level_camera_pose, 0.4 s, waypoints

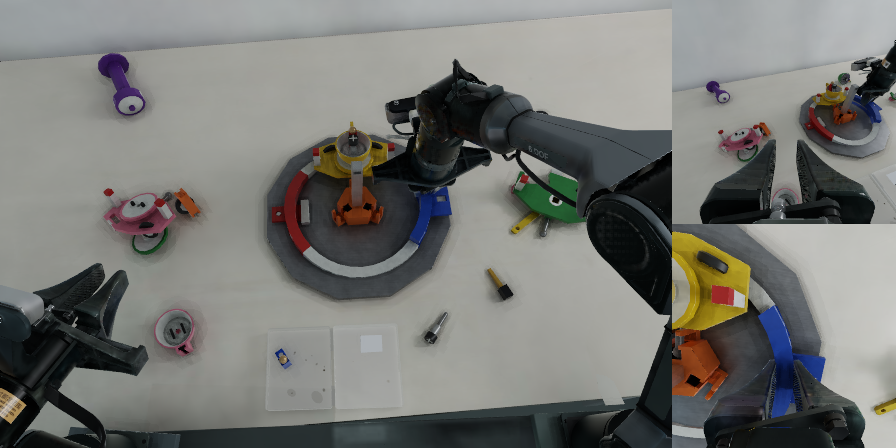R 109 648 373, 0 99 11, 99 -1 16, 17. L -252 459 161, 24 41 88, 96 2 -28, 22. Camera 695, -4 90 43, 100 4 0
R527662343500599511599499516017 L437615290524541588596502472022

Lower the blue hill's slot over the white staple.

R527665344500599511599498516000 L437615290524541588596502473022
